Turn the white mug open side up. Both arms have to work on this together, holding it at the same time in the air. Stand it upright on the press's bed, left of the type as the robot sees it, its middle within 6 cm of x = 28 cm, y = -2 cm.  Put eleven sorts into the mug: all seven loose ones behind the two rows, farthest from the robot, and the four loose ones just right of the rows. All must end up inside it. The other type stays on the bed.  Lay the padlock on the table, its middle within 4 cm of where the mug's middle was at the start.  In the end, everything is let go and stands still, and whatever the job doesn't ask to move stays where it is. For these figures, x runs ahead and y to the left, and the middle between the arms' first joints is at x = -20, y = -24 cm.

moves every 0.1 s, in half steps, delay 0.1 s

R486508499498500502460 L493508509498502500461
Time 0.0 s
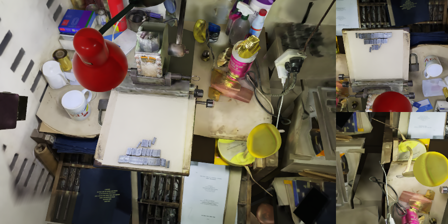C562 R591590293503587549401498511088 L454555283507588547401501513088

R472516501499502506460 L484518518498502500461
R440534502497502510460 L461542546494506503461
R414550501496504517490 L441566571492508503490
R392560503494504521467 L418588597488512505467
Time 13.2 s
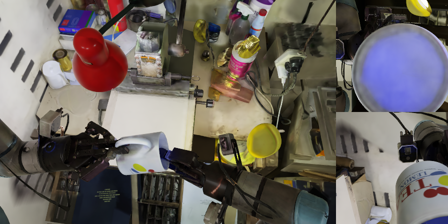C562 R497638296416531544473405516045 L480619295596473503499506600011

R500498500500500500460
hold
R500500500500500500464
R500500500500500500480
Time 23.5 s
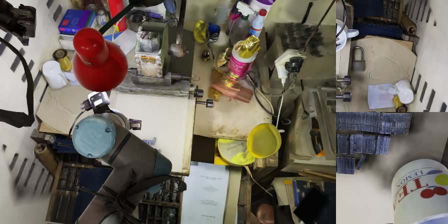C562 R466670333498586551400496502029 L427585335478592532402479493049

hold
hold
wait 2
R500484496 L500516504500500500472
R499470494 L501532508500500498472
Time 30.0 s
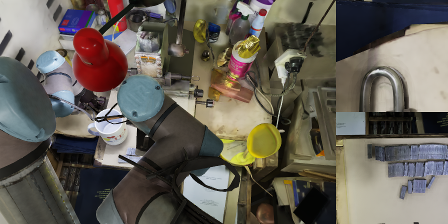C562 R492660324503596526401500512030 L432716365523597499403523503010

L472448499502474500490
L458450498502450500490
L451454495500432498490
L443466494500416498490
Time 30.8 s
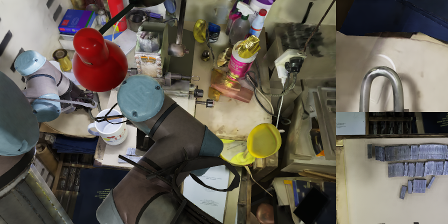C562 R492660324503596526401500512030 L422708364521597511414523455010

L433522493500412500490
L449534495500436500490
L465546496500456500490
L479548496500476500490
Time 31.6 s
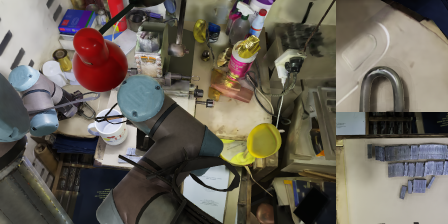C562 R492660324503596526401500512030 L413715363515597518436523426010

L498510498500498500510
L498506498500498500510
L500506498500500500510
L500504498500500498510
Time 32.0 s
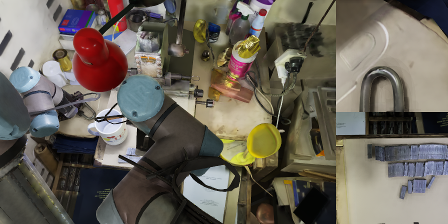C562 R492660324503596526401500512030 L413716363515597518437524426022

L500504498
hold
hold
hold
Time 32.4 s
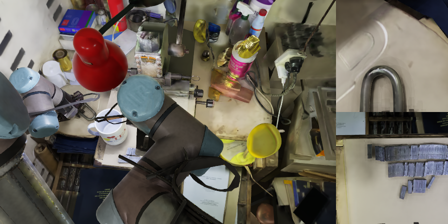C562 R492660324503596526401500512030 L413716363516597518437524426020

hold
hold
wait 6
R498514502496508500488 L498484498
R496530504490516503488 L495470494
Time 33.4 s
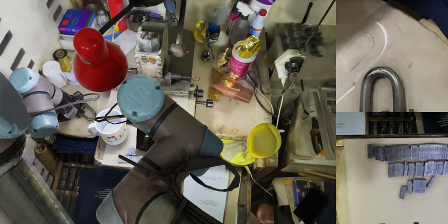C562 R492660324503596527401500512030 L413716363516597518437524426020

R495568511479536506488 L491426487500502502500
R493604515467552511490 L488388479
R492628517459564514494 L493346473501508508500
R490642519455570515500 L501316468501514512500
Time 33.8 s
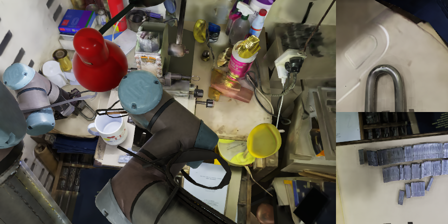C562 R491671325503599514405498531018 L412704361515597518436523427020

R493628515463558512500 L508296465502520516500
R495612511473542507500 L514284464502524518500
R499584506482526504500 L520278464504526518500
R498562504490514503500 L520276464504528520500
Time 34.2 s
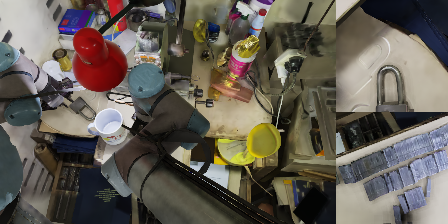C562 R490683327501600502413500548017 L413682358510598518429520432020

R500540502496508500500 L524276461504530522540
R500526500 L526276459504532524540
R502516500 L527278453505536526540
R502510498 L529278451505540528540
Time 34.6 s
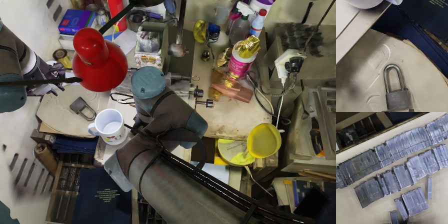C562 R490688327500600500414500551017 L416652353503598519418513444035

R502506498 L532280444505544532533
R502504498 L534280442506546534518
R502504498 L538282438506550538500
L538282436508552537500
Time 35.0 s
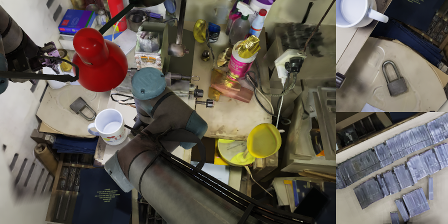C562 R490688327500600500414500552017 L419625347493597522408502461060

L540286436508552537500
L540288436508552537500
L534310442506546536500
L531330449505542532500
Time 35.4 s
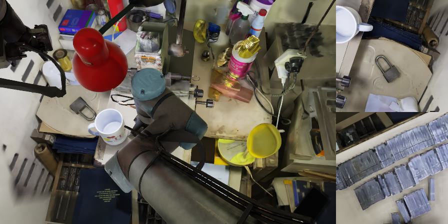C562 R490689327501600500414500552017 L423603340484595527403490478061

L524370459504532524500
L519402470502524518500
L512438481501516512500
L507464487501510508500
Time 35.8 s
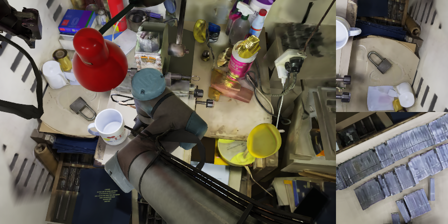C562 R490689327501600500414500552017 L426587336479593531402481491061

L505482493500506504500
L502492496
L502496498
hold
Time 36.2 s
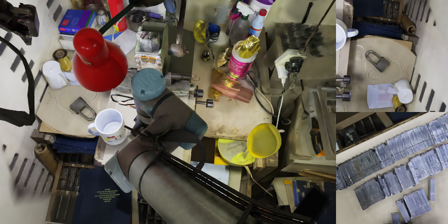C562 R490689327501600500414500552017 L427585335478592532402479493061

R500498500500500500483
R500498500500500500483
R500498500500500500483
hold
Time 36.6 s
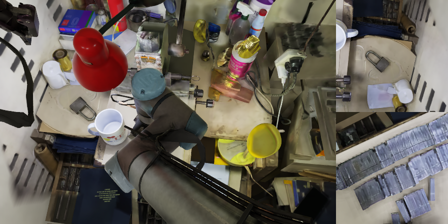C562 R490689327501600500414501551008 L427585335478592532402479493061

R500498502500500500492
R500498502500500502493
R500498502500500502493
R500498502500500502493
R500482502
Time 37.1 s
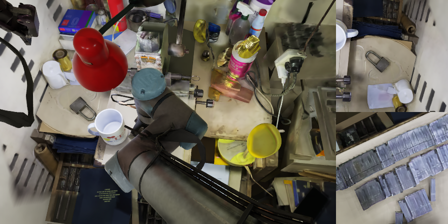C562 R490688327500600500414500551007 L427585335478592532402479493061

R498468500
R477428494524496496493
R457394490544492493493
R424364486569486489493
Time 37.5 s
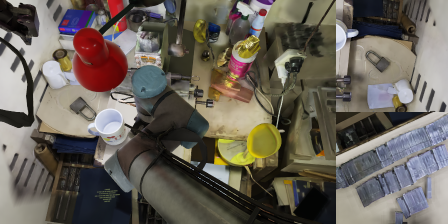C562 R488681327501600508413497550007 L427585335478592532402479493061

R402346482587482485493
R370358491575484482493
R345376500556486480493
R336412511528492479493
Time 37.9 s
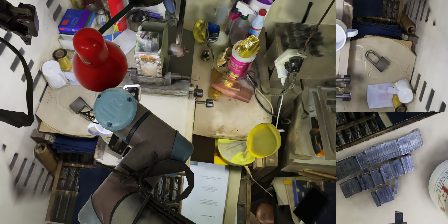C562 R474664326506593537410489542007 L427585335478592532402479493061

R333442519506496477493
R372492525492498481493
R413528529488500485493
R455562533487500491493
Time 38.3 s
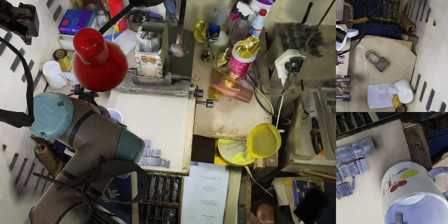C562 R458660329513592538409496540007 L427585335478592532402479493061

R483584534487500495493
R501582532490500497493
R507574527492500499493
R506552517494500499514
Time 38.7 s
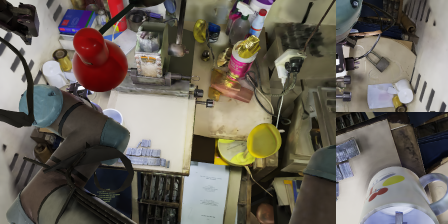C562 R457670333514593534409499541007 L427585335478592532402479493061

R505534512496500498508
R503520506498500500508
R502512502498500500508
R500508500
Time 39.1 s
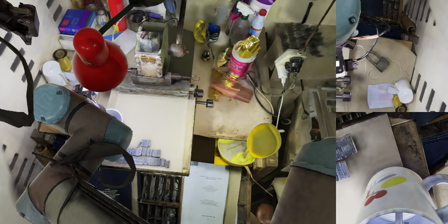C562 R457672334514594532409500541016 L427585335478592532402479493061

R500508500
R502506500
R502504500
hold
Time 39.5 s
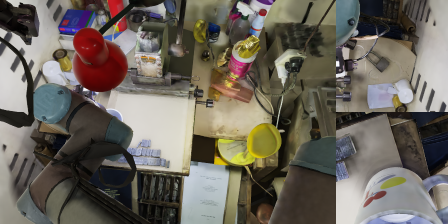C562 R457673334514594532409500541015 L427585335478592532402479493061

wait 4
R497484494
R493468491
R492430479502502500500
R487396469
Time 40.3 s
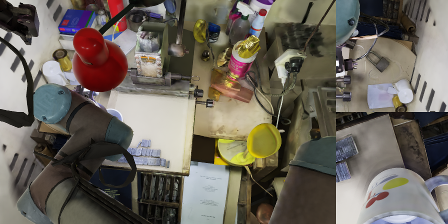C562 R457672333515594532409501541015 L427585335478592532402479493061

R537408448511520505500
R585430429517536508500
R632464414520562516518
R663494405520582522518
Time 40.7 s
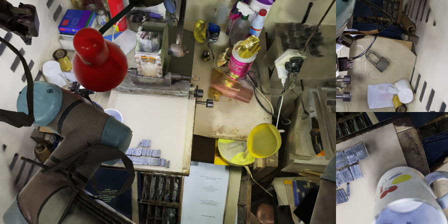C562 R462662326516593534413497549015 L427585335478592532402479493061

R675514403517606530518
R681528401512622537518
R667532408508624537509
R654534416506620538500
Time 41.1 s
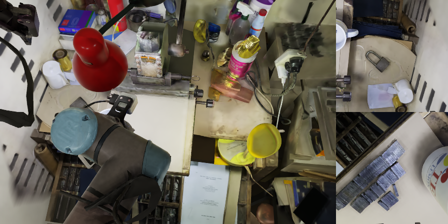C562 R486664314520593531449482584033 L427585335478592532402479493061

R622528433503596530500
R593520448502576524500
R559512468502548516500
R534506480501530510500
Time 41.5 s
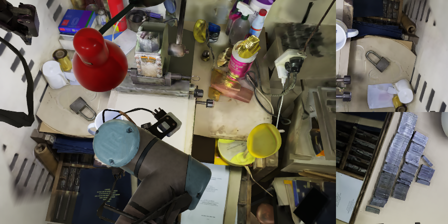C562 R498667307520595526481478596033 L427585335478592532402479493061

R517502490501516506500
R508500495500508502500
hold
hold
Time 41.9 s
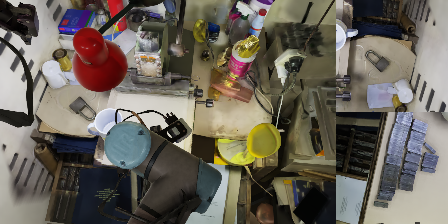C562 R500667306519595525488477597033 L427585335478592532402479493061

hold
hold
hold
hold
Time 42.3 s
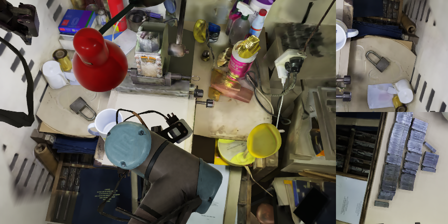C562 R500667306520595525488477597033 L427585335478592532402479493061

R500510500496502504500
R502522500491506509500
R508552497478516520500
R514582495467524530500
R517600492462530536500
R517608492460532538500
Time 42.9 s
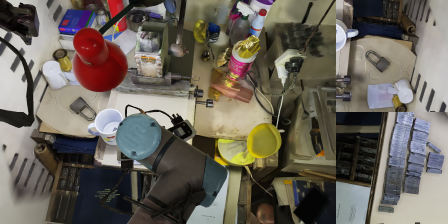C562 R501674305512598514497486599033 L427585335478592532402479493061

R514596495469524529500
R510582497478516520500
R506562497487510511500
R504548498492504505500
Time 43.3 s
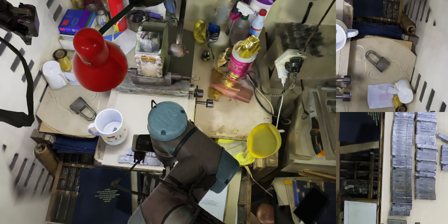C562 R502685305501600501508499600033 L427585335478592532402479493061

R502532498
R502520500
R502512500
R502508500
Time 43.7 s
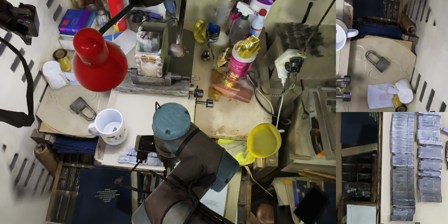C562 R503688305500600500509500600033 L427585335478592532402479493061

R502506500
R502504500
R500504500
hold
R500502500500500500468
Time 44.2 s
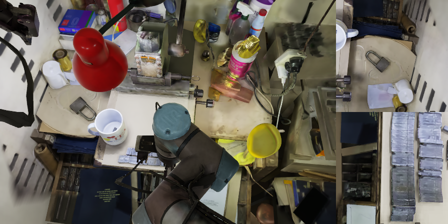C562 R503688305500600500508500600033 L427585335478592532402479493061

R500500500500500500468
R500500500500500500468
hold
R500498500500500500477
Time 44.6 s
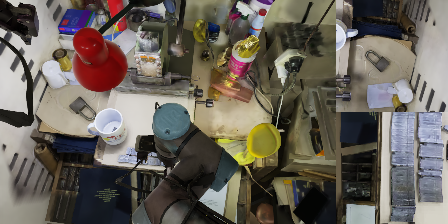C562 R503689305500600500508500600022 L427585335478592532402479493061

R500498500500500500478
R500498500500500500478
R500498500500500500478
R500484500
R498468502
R485434530505482489490
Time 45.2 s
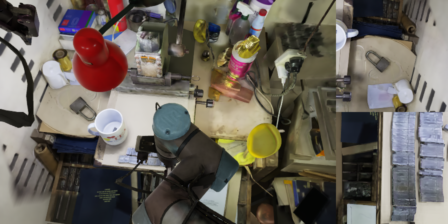C562 R503688305501600499508501600022 L427585335478592532402479493061

R472406557510466481490
R440388581519446466490
R409378596526434457490
R368384588531428451490
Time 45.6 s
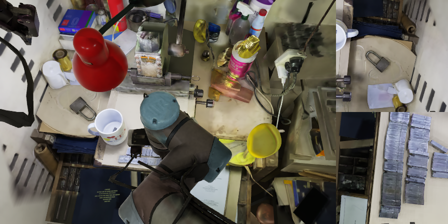C562 R498677312509599505493496600022 L427585335478592532402479493061

R337394575535426448490
R312410566529432453490
R295422562520438458490
R299442563505452467490
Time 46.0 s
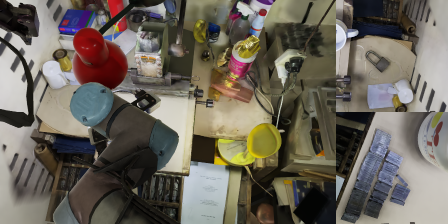C562 R476664322526593524460488591022 L427585335478592532402479493061

R308458564489464475490
R355492555484476484490
R402522546483486492490
R453556535486492497490
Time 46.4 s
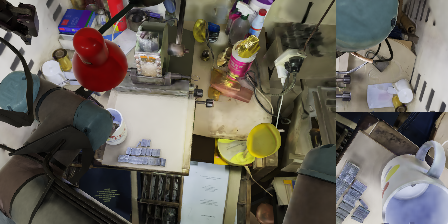C562 R458661328531592524449495586022 L427585335478592532402479493061

R489580529488496501490
R508580523490498501490
R514572519492500503490
R513552511494500501514
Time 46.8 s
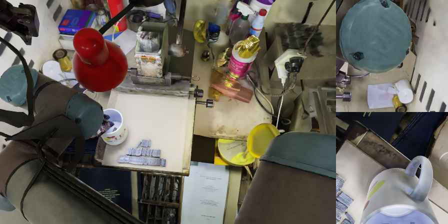C562 R457670332531593519447500585022 L427585335478592532402479493061

R509534507498500500508
R504520504498500500508
R502512502500500500508
R502508502500500500507
